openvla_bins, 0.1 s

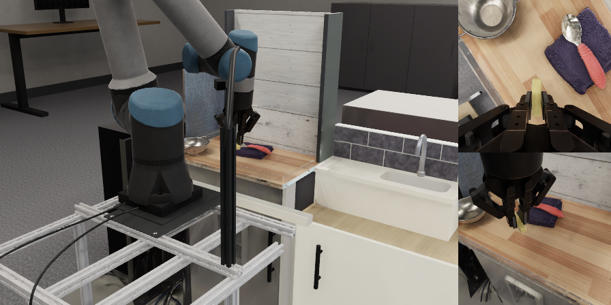R 18 -35 1398, -6 88 46, 94 -11 34, 13. Camera 482, 0 -95 -32

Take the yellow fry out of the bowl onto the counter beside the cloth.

131 130 126 128 128 128 0
